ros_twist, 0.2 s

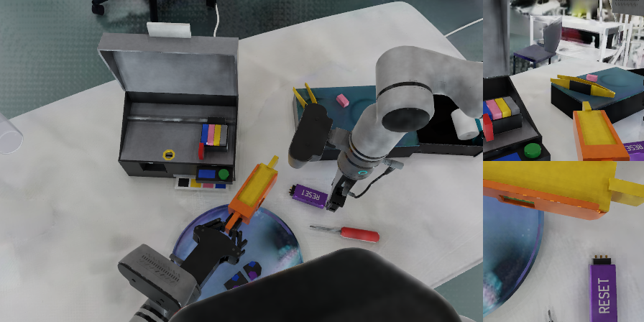R 263 -236 72, 0 1 -100, 76 -65 0, 43. L 264 -33 107, 56 -74 -37, -78 -62 5, 10. Camera 101 10 725, 40 -14 -91, -34 -94 0

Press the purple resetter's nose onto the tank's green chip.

right_twist: {linear: {x: 0.021, y: 0.014, z: -0.044}, angular: {x: 0.00, y: 0.00, z: 0.00}}
right_gripper: {position: 0.043}
left_twist: {linear: {x: 0.000, y: 0.000, z: 0.000}, angular: {x: 0.00, y: 0.00, z: 0.00}}
left_gripper: {position: 0.000}
